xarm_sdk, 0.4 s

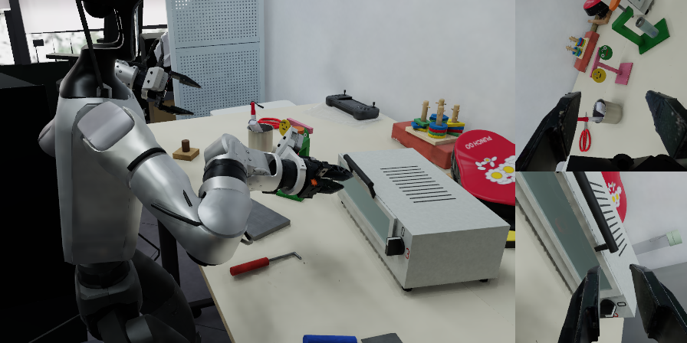R 360 -141 157, 95 8 -29, 29 -46 84, 26. L 196 273 202, 88 -31 -35, -45 -37 -81, 59. Camera -17 -776 510, 30 85 -42, 94 -33 0
right.set_servo_cartesian([360.3, -141.3, 156.6, 109.1, -27.7, 85.7])
right.set_gripper_position(268)
left.set_servo_cartesian([195.9, 272.6, 201.5, -113.3, -28.0, -97.9])
left.set_gripper_position(610)

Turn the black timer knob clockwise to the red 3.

right.set_servo_cartesian([354.5, -154.8, 141.1, 109.3, -44.1, 79.8])
right.set_gripper_position(258)
left.set_servo_cartesian([195.7, 272.6, 201.5, -113.2, -27.9, -97.9])
left.set_gripper_position(622)
